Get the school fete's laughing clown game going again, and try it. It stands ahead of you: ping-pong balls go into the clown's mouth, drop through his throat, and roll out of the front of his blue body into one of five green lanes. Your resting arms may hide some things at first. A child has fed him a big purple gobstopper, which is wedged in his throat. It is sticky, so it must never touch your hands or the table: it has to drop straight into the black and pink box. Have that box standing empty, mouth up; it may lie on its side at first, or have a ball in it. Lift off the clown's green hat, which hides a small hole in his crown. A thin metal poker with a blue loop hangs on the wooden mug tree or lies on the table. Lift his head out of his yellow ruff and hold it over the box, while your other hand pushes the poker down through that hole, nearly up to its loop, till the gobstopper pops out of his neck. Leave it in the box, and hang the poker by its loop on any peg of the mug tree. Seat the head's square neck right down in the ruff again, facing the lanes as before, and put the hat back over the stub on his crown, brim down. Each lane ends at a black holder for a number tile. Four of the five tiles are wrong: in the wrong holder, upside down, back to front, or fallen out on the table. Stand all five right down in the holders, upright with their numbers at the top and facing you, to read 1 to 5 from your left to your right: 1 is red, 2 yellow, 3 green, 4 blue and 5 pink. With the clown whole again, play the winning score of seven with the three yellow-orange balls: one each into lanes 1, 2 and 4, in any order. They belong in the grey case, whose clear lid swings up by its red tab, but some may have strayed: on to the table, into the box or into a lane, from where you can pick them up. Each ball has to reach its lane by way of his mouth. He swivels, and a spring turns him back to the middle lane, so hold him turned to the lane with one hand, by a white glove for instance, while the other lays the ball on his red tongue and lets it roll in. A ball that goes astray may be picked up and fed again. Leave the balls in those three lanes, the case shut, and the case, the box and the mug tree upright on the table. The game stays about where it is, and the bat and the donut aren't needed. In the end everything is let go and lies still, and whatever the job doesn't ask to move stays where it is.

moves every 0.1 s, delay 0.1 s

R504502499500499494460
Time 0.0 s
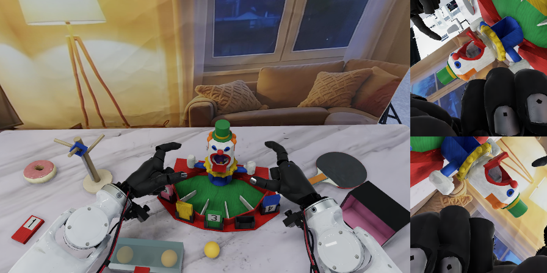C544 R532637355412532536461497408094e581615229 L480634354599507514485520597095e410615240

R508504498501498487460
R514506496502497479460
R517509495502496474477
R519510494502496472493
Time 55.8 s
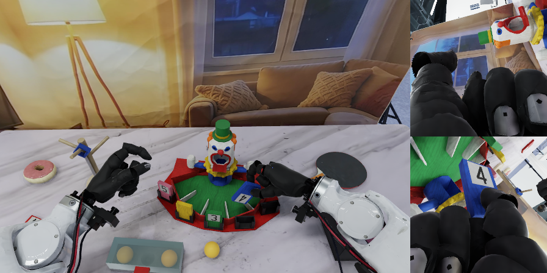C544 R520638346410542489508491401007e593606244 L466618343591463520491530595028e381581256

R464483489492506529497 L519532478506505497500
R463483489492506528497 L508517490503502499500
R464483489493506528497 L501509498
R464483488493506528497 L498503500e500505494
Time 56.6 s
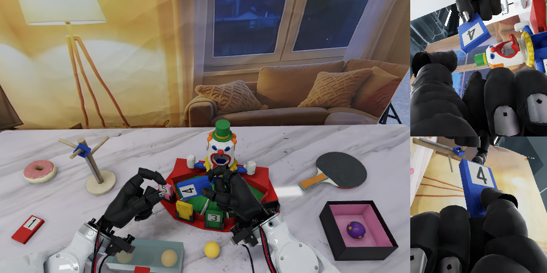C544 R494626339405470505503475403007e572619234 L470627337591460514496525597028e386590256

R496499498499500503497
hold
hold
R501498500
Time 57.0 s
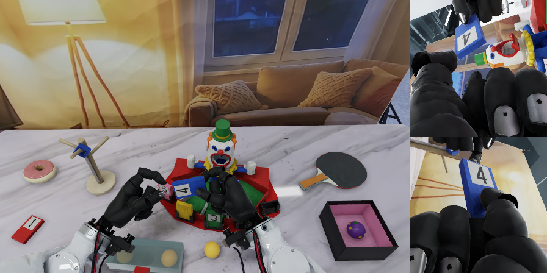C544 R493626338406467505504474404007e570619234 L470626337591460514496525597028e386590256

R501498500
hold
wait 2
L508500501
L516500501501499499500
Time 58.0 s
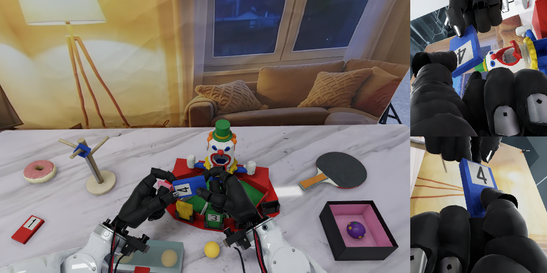C544 R493625338406467505504474404007e570619234 L480627338590460515495524597028e390594257

L508498500e505507497
L503499500
hold
hold
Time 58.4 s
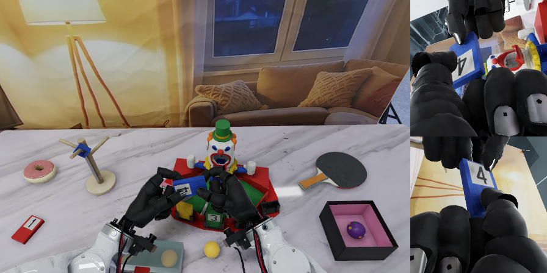C544 R493625338406467505504474404007e570619234 L482626338590459515495524597028e392596257

L500499500500499500473
L500499500500499500473
hold
hold
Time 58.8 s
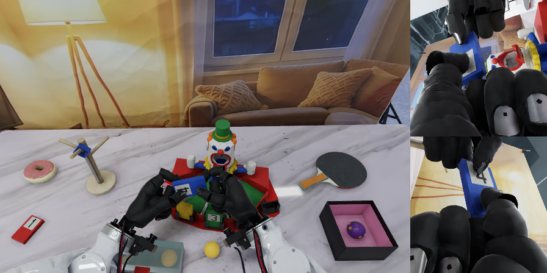C544 R493625338406467505504474404007e570619234 L482626338590460516494524597008e392596257

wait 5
R500500500500500500525
R500500500500500500525
R500501500500500500514
hold
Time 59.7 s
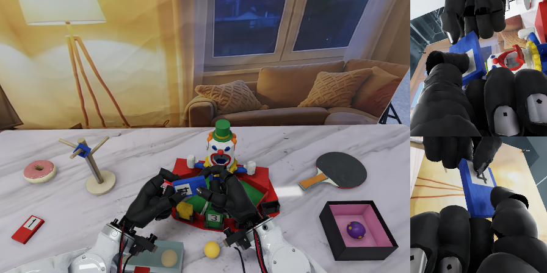C544 R493625338406467505504474404024e570619234 L482626338590459516494524597008e391596257

hold
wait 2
R513500501 L491501495501501502496
R526499501 L482501489501501504496
R545492502 L491504469500502514496
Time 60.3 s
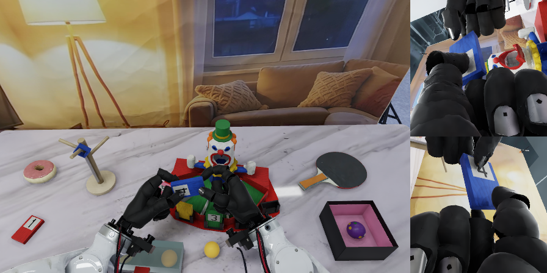C544 R498625338406467505504474404025e574618233 L478626336591462515494523597008e388593255

R555486501 L506506451500503523496
R562480501 L520508459501504526496
R563477500 L528510476501504528496
R562477500 L535509491501505528496
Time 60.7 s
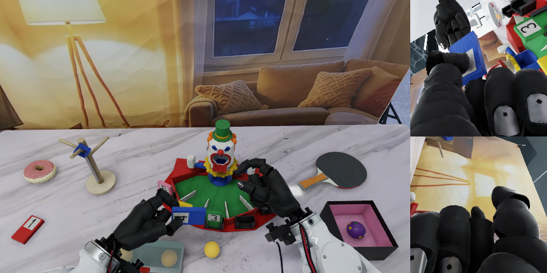C544 R522618339406466505504473404025e587612230 L484632321599500511490518598008e382587251

R561478500 L537508499502505528496
R548483500 L537507502502505528496e513509518
R535487500 L538506501502505527496e519512523
R517493499 L537506503502504527496
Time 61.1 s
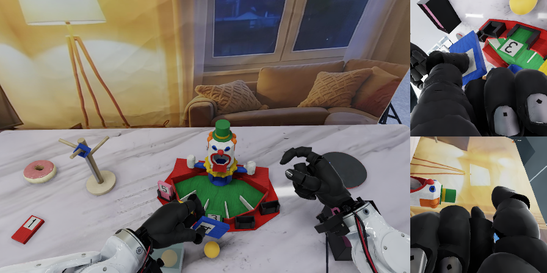C544 R543610339406467505504474404025e598604228 L499638322588547505489511599008e389588261

R505498499 L539507502502505528496
R499500499 L541507501502506528496
L542508502502506528496
L538508513503506528496
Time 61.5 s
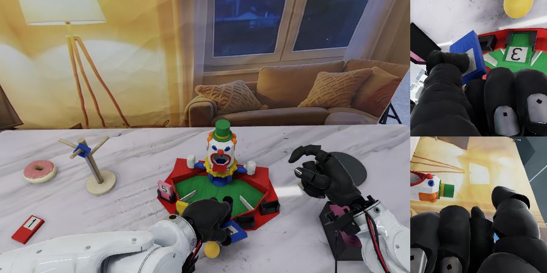C544 R544610339406467505504474404025e599603227 L512643322565576501491507599008e403588276

L535507523503506529496
L525504541504505527496
L517502553504504524496e558466532
L506508542504501516496e537485514
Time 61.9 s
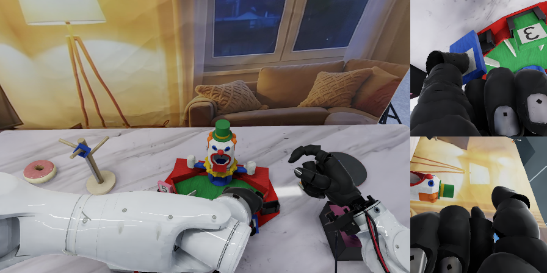C544 R543610339406467505504474404025e599603227 L522647335531595499497502600008e425580293

L503515522502500507496
L500515505499500503496
L499506501
hold
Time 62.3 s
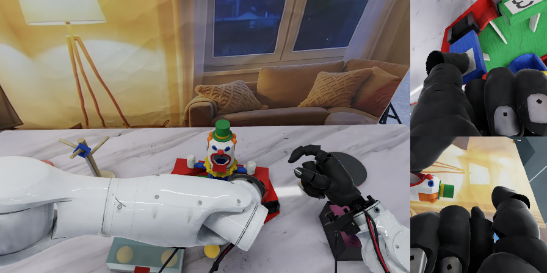C544 R543610339406467505504474404025e599603227 L523650341525597501497500600008e433578295

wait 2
L499503499501499501496
L498504499503498501496
L499504499
L500503498
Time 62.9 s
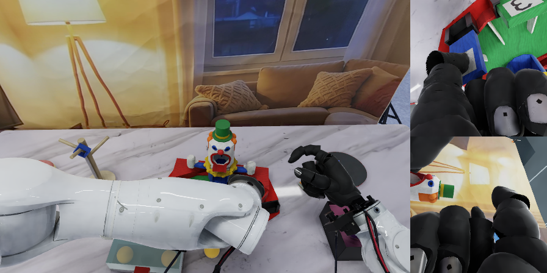C544 R543610339406467505504474404025e599603227 L522651341524597503495498600008e433579295

L501502499
L501503500
L500505500
L500507500e499511495
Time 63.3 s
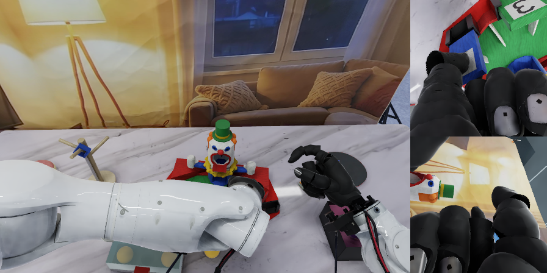C544 R543610339406467505504474404025e599603227 L523652340525597504495498600008e433580295

L500508500e499513494
L499510499
L499509500
L499508500
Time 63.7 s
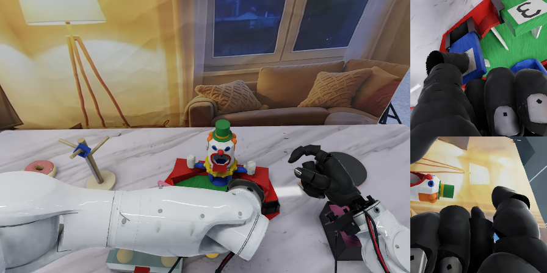C544 R543610339406467505504474404025e599603227 L523655340524597504495497600008e434583293

L499508500
L500508500
L500509501
L499508501e500512493
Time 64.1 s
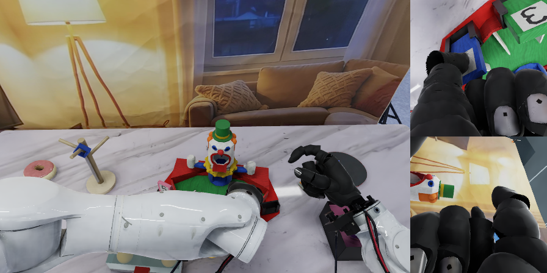C544 R543610339406467505504474404025e599603227 L523658341524597503495498600008e434586292

L499508500e499513493
L499507499
L499504500
hold
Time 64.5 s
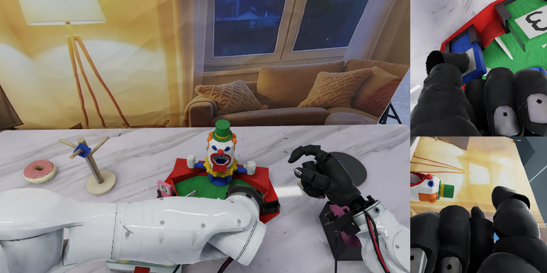C544 R543610339406467505504474404025e599603227 L523660340524597504495497600008e434588290

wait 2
L500500501500500500524
L500500500500500500524
L500500500500500500513
hold
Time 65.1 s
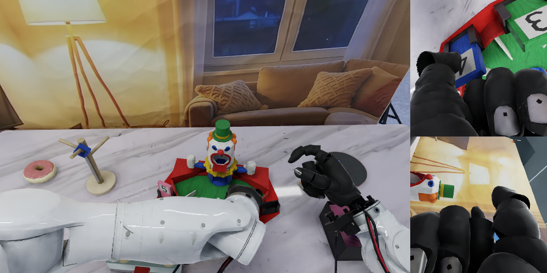C544 R543610339406467505504474404025e599603227 L523660341524597504495498600024e434588290

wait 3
L502488498
L503476496
L494459502
L484450509
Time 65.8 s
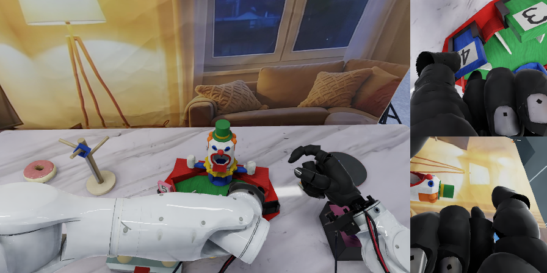C544 R543610339406467505504474404025e599603227 L523653339524597502496499600024e431584292

L472445517
L466444518e462474502
R490505503500501495500 L457448516e456479495
R480510506500502489500 L453453512
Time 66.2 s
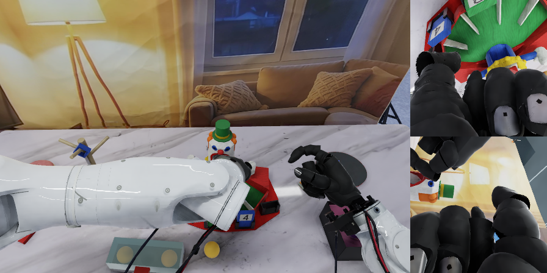C544 R542612339405471506502474404025e598604228 L509632345524597503496498600024e417573293

R465516511499504482500 L445468504
R454520515498505477500 L439482497
R447520515498504476500 L435494490
R445520516499504475500 L435497488e447498455
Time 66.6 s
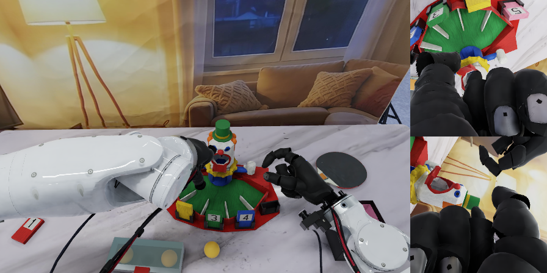C544 R525622345401504513487472405025e595607231 L485623345524597504496497600024e397568283

R444521516499505474500 L438509483e453502451
R443521516499505474500 L441519479
R442520516499504474500 L450533473
R442520517499504474500 L457542470
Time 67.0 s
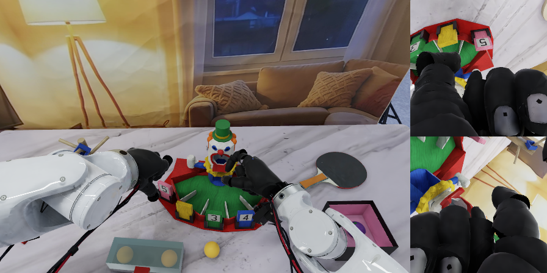C544 R504633351412544520469479407025e584612243 L462629338525597505495496600024e380567265

R441522517498504474500 L463549467
R441524517498504474500 L465549469
R442523517498503474500 L473540474
R444523516498503474500 L477531480
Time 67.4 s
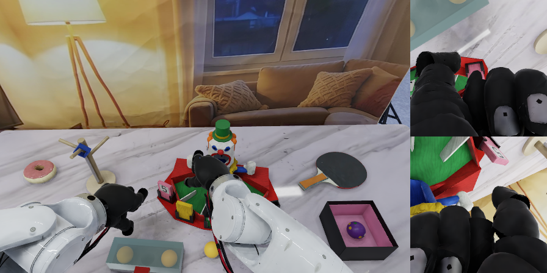C544 R481644358437574523456491411025e565613259 L450646327525597504496497600024e374567254

R457517514499503480500 L488516490
R467513510500502485500 L494507496
R486508507500502492500
R496502503
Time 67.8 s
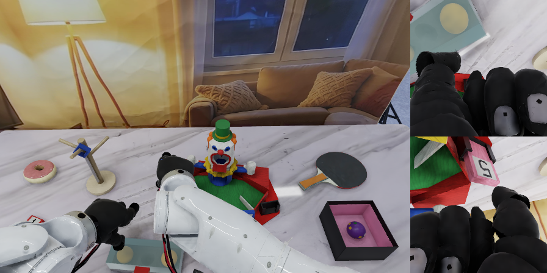C544 R467649362455586524452500412025e549610270 L447650324525597504495498600024e373567251

R503501502
R503501502
R503501502
R502501502
R502500501
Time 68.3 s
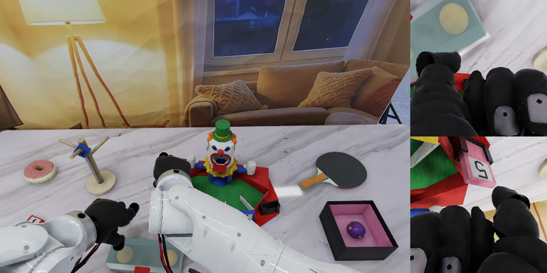C544 R467650362456586524452500412025e547609271 L447650324525597504495497600024e373567251

hold
hold
hold
hold
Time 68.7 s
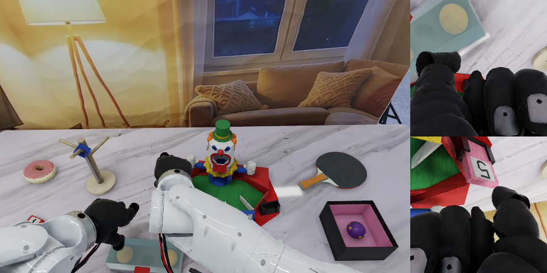C544 R468650362456586524452500412025e546609270 L447650324525597504495497600024e373567251

R498512501
R497526502
R497532499
R498529498
R499516499
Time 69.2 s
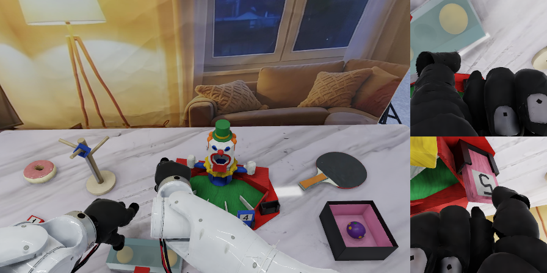C544 R467658363456586525452501412025e543610269 L447650324525597504495497600024e373567251

R500508498
R499502499
R499502498
R499502498
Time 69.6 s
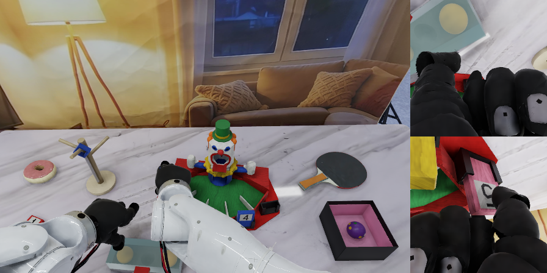C544 R467660363456586525452500413025e542610269 L447650324525597504495497600024e373567251

R499502499
hold
hold
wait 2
R500500499500500499473 L498500500501494502533
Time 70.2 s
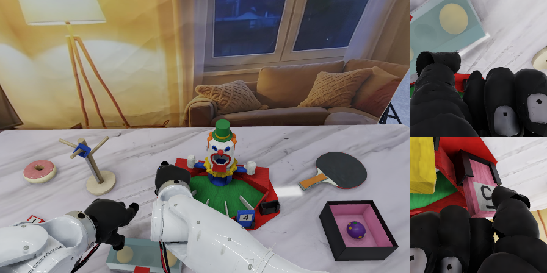C544 R466660363456586524452500412025e542610269 L447650324525597504495497600024e373567251

R500500499500500499473 L495501501502487503533
L493502499502480503515
L488504499502474503500
R500490500 L474507501501472502500
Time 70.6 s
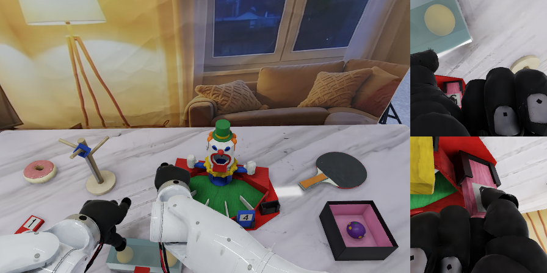C544 R466660363457587524452500413008e543610269 L440651326515598515464491593056e376575250

R500481500 L460508504501471501500
R500470502 L436514505499463500500e523571434
R501466502 L417519503497456499500e530568436
R515459499501495501497e529500503 L402522502495452498500e534558447
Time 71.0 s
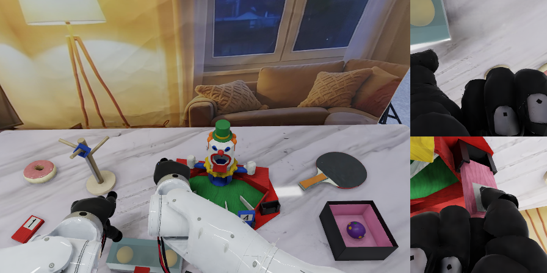C544 R467652362457587523451499413008e548609270 L429652330510597521441489580056e382589242

R530454497501491501497e547499501 L400523499493452496500e535547464
R544454496501490501497 L412521500494463494500e525528483
R548456495502488500497 L429515506496475494500
R555465495502486501497 L432510509499486497500
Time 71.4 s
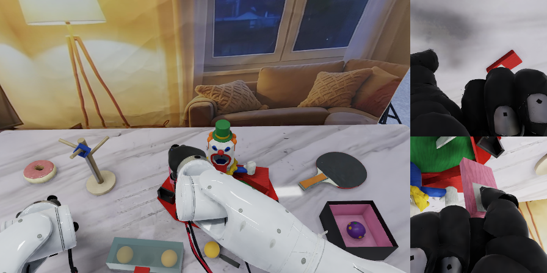C544 R484634359452587514469499405008e570605269 L391661332506599516408499539056e391603232

R560475494502486501497 L434508511500494499500e509508497
R565489493501486500497 L447507507e509509497
R566497492501485499497 L462508503
R567503493501486499497 L481504502
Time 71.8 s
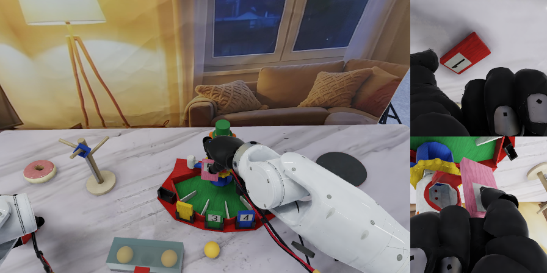C544 R505630356449586505489499401008e590599263 L373663335506599516407500536056e393605232

R566507493501486499497e538479473 L493500501
R563521494500487499497e527484477 L501498502
R560532495499489499497 L501498501e507506499
R552538495499491499497 Le508506498
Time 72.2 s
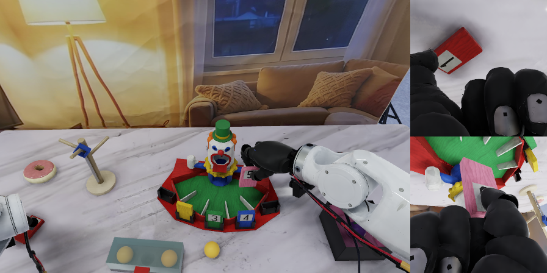C544 R529636352450586494512500401008e603592254 L370663335505599516407499536056e393605233

R545538496499492500497
R527534497499496500497
R514529500
R501515499
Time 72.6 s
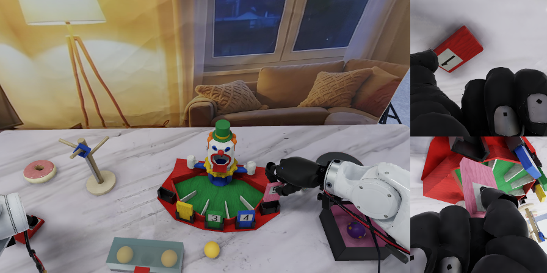C544 R541649352450586491518500402008e605591253 L371663335506599516406500535056e395606232

R500506499
hold
hold
hold
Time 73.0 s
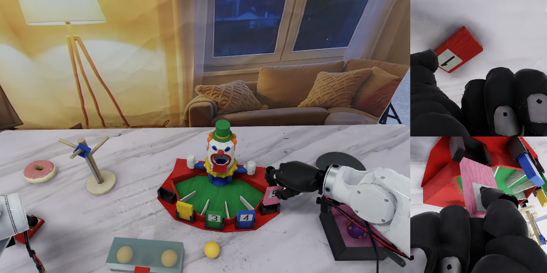C544 R541650351450586491518500402008e604592253 L371663335506599516406500535056e395606232

R500502498502499498497
R501505497504499496497
R500504496503500497497
R499502497
R499501499
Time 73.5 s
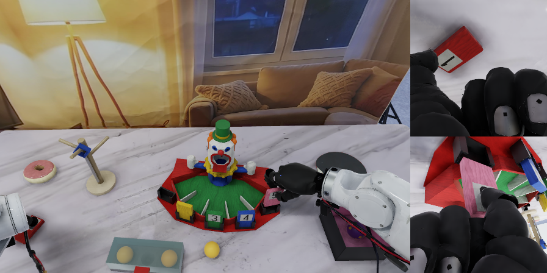C544 R541652351453588494519503402008e604592252 L371663335506599516406500535056e395606232

R500502500
R500503500
R500505500
R500507500
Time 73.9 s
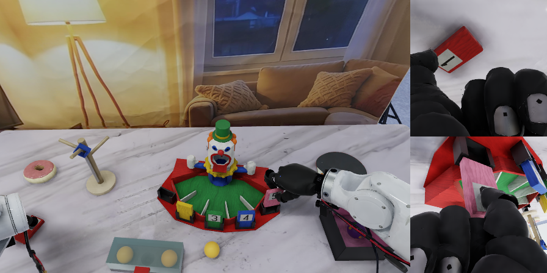C544 R541653351454588494519503402008e604593252 L371663335506599516406500535056e395606232

R500508500
R500508499
R500508499
R500509499
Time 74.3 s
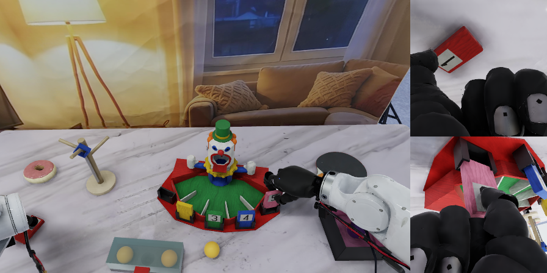C544 R541656351453588494519503402008e603594252 L371663335506599516406500535056e395606232

R500509499
R500509500
R500509500
R500508500
